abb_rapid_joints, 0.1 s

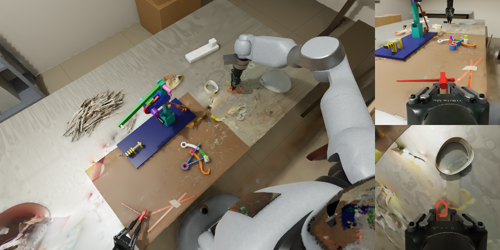R joints 17 50 -95 44 40 -23 -57, 565 -463 42, 0 0 -100, 87 -50 0, 25. L joints 114 -41 -42 -87 -31 -27 58, 249 296 44, 44 -81 -40, -88 -48 1, 17. Camera 138 129 960, 36 -24 -90, -55 -83 0
T_ROB_R: MoveAbsJ [16.6,50.3,-94.9,44.3,40.0,-23.4,-57.1], vmax, fine, tool0;
T_ROB_R: g_MoveTo 25.1;
T_ROB_L: MoveAbsJ [114.5,-41.4,-42.1,-87.5,-30.7,-27.0,57.5], vmax, fine, tool0;
T_ROB_L: g_MoveTo 17.5;

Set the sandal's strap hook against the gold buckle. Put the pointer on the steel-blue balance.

T_ROB_R: MoveAbsJ [16.7,50.2,-95.0,44.4,39.8,-23.6,-57.2], vmax, fine, tool0;
T_ROB_R: g_MoveTo 0.0;
T_ROB_L: MoveAbsJ [116.4,-41.4,-43.7,-91.9,-26.0,-25.0,53.8], vmax, fine, tool0;
T_ROB_L: g_MoveTo 0.0;
